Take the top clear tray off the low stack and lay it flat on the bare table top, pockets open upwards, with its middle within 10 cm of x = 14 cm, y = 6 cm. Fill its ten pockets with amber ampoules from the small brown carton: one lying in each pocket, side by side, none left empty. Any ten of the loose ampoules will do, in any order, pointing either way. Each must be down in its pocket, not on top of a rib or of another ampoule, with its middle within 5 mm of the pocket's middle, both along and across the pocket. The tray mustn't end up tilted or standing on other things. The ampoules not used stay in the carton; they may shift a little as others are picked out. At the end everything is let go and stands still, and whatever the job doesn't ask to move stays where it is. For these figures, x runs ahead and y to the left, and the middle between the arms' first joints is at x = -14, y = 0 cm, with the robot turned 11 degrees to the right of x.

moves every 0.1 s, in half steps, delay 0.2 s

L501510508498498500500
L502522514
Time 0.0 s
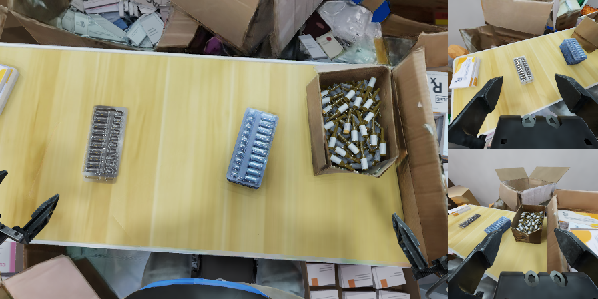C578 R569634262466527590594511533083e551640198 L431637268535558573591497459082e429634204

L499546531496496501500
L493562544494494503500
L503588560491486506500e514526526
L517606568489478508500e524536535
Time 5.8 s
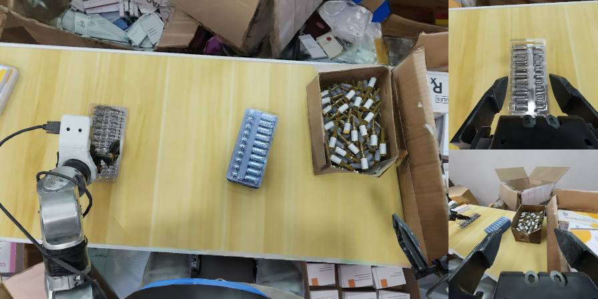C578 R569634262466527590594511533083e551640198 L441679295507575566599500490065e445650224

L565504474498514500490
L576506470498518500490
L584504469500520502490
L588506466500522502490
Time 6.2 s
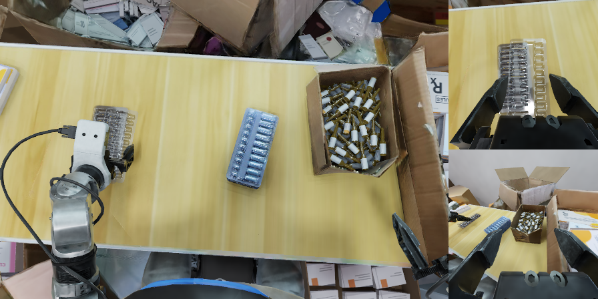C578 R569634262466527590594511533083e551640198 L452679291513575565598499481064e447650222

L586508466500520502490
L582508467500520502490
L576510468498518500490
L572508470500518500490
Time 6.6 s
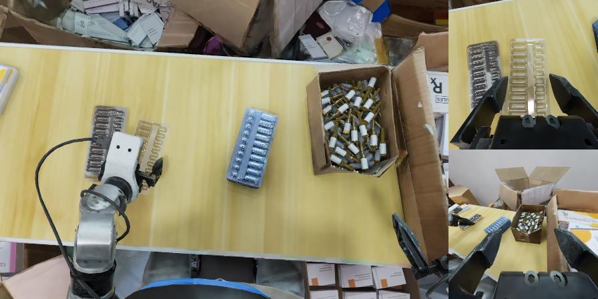C578 R569634262466527590594511533083e551640198 L465680286519575563596500471064e451651218

L563508476500516500490
L559510477500514500490
L548514480500510500490
L542520481498508500490
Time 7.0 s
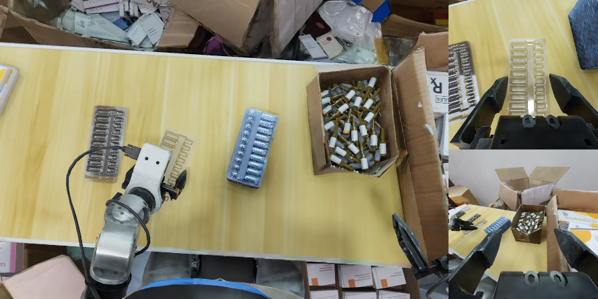C578 R569634262466527590594511533083e551640198 L475682282525575561593500462064e453651215

L528524485498506500490
L519526489
L511522492
L509516494
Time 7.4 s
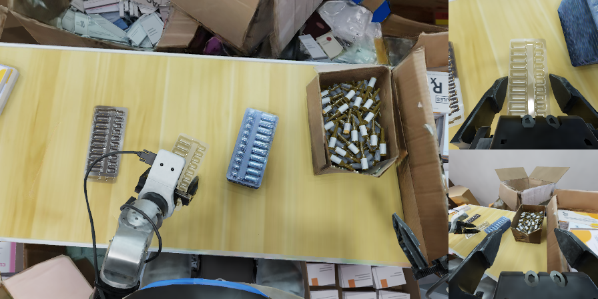C578 R569634262466527590594511533083e551640198 L479685280526575560591500460064e454651213

L507510495
L507506495
L507506495
L507506493
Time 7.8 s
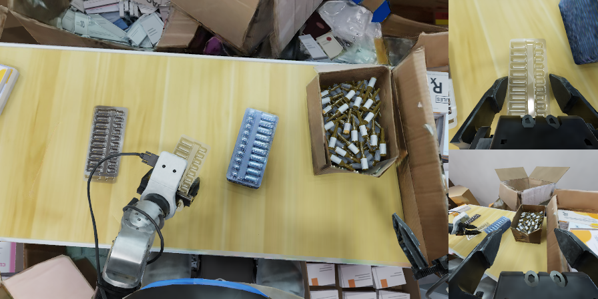C578 R569634262466527590594511533083e551640198 L479686281526575560591500459064e454651213

L507504493
L507504493
L505504493
L501504496
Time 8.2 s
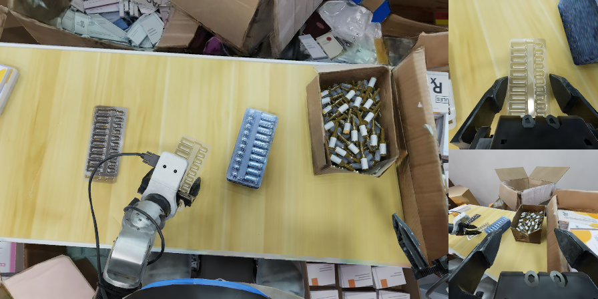C578 R569634262466527590594511533083e551640198 L480686280527575561591500459064e455651212

L501504496
L499504496
L499504496
L499504496
L499504496
L500504498
L500502498500500500518
L500502498500500500518
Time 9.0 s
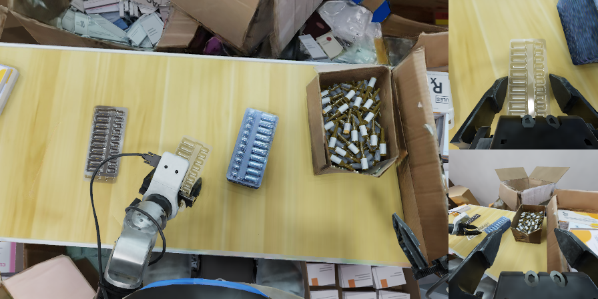C578 R569634262466527590594511533083e551640198 L480686280527575561591500459064e455651212

L500498502500500500513
L499494506
L499496506
L499496504
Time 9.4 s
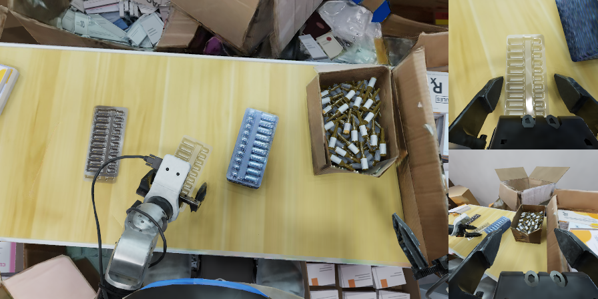C578 R569634262466527590594511532083e551640198 L480687279527576559591500459081e455651212

L499494504
L499482504504502499500
L498468502506502499500
R497504509495498497460 L487448496516510487500
R495506519489496496460e524480488 L478438489527518478500
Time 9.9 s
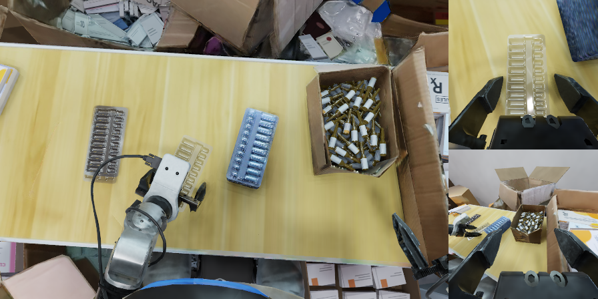C578 R569634262466527590594511532083e552639198 L480686279527576559591500459081e453650210

R489520534478490489460e546472495 L442424489534520474500
R481528544470482487465 L416412495536518474500
R478544552462474480477 L389402499529510481500
R480554554454468475491 L378400499522504488500
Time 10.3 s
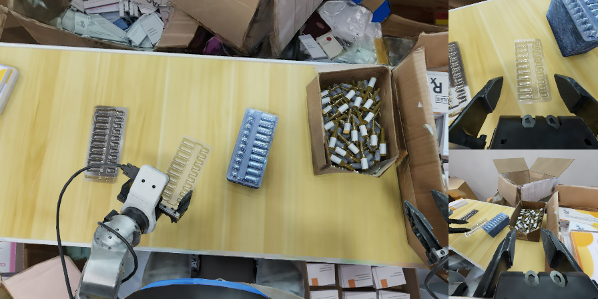C578 R568637266463539585593509536024e558636199 L471677274541565564586495450081e446645203

R484566551449464470500 L373400494513500494500
R485570547448464466500 L375396489510498496500
R488570542449466461500 L384390484502488502500
R488568540453468459500 L391386477499480506500
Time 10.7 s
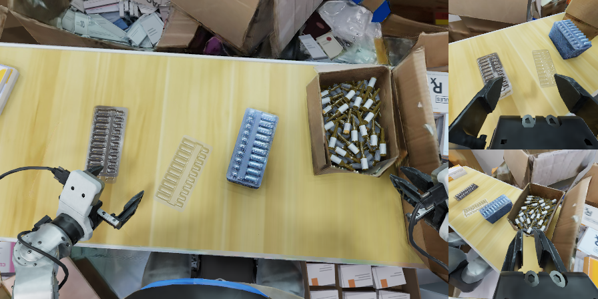C578 R563647277456570557582504558015e571627212 L448659273546557568585494447081e436636198

R493564531460474462500 L413394475499478506500
R494562525466478467500 L428404479499478506500
R498554514478488477500 L445428484501484504500
R504544510488494486500 L456446489502490502500
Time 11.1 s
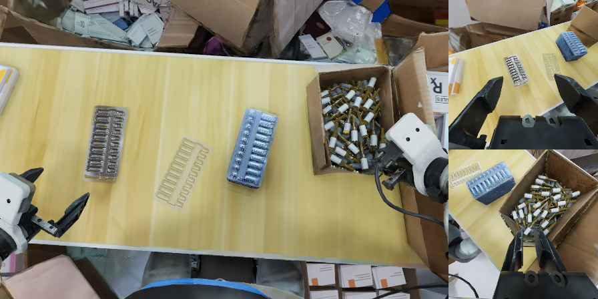C578 R560657283465588532571503571015e576621224 L435643269537560571590496456081e430630198

R507524505497500492500 L471470494504494499500
R504504512 L480482499504494499500
R504492514506502497500 L488490500e497488492
R504490514 L490490500e497488492
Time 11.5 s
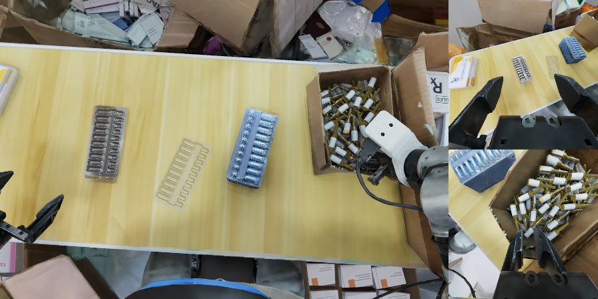C578 R560662283468591526569504572015e576620228 L432639268536559572591496458081e427627198

R504488514 L490490502
R504488514 L491488506
R504490510 L492492503
R503494506 L494496501
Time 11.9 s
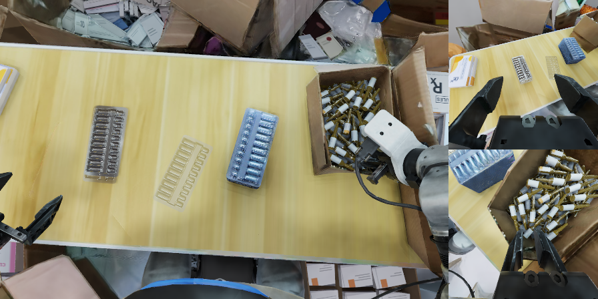C578 R560662284469591527570502572015e576620228 L431638268535559573591496459081e427626198

R503496504 L496498501
R501498504
R500498502
hold
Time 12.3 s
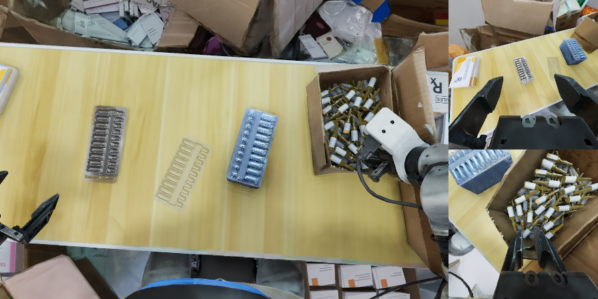C578 R560661284469591529570501571015e576620229 L431638268535558573591496460081e427626198

hold
hold
R497506505500502500500
R494512511500506500500
R490522516498508500500
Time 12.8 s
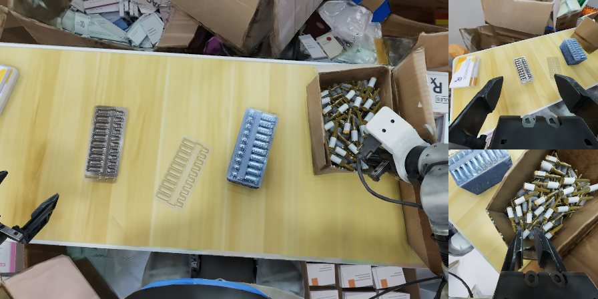C578 R560661285469591529570501571015e576621229 L431638268535559573591496460081e427626198

R490530514498506498500
R491532509
R493528505
R495520505
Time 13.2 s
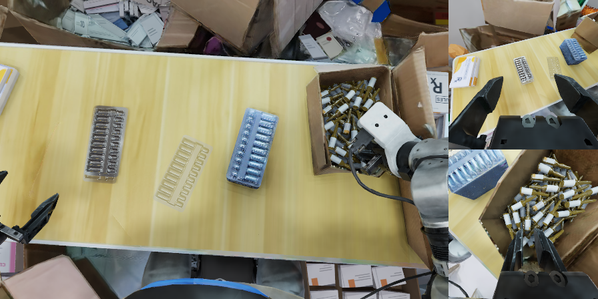C578 R558666288470591530573501568015e574623231 L430638268535559573591496460081e427626198

R494514503
R496508503
R498504500
R498502500500500500491
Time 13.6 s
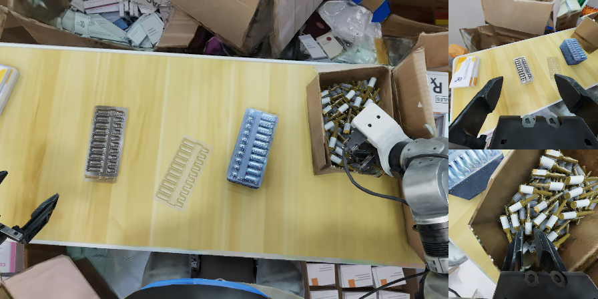C578 R558668288471591530573501568015e573625232 L430638268535559573591496460081e427626198

R498502500500500500491
hold
hold
hold
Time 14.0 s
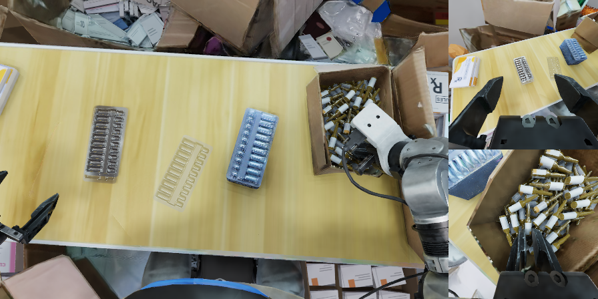C578 R558668288471591530573501568008e573624232 L430638268535559573591496460081e427626198

hold
R498488498
R496474499500498502500
R485446506503494506500
R476422514506490509500
R439416522508482511500
R408424523508476513500
